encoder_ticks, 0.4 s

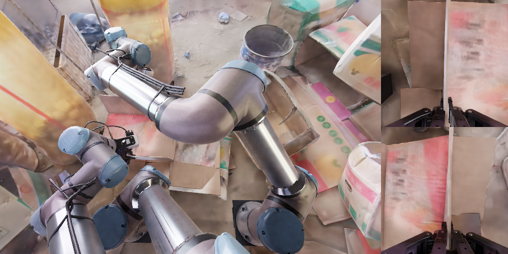R joints -39 -139 -52 -91 100 141, 539 274 281, -27 -6 -96, 96 -2 -27, 5. L joints -38 -51 -155 -66 80 -213, 249 279 256, 11 -15 -98, 99 -5 12, 5. Camera 75 0 941, 43 2 -90, 2 -100 -2
1602,462,1453,1016,3183,3653,5,1618,1464,289,1295,2959,-381,5

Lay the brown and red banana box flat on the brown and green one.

1603,446,1434,1050,3184,3654,0,1620,1409,251,1387,2959,-378,0
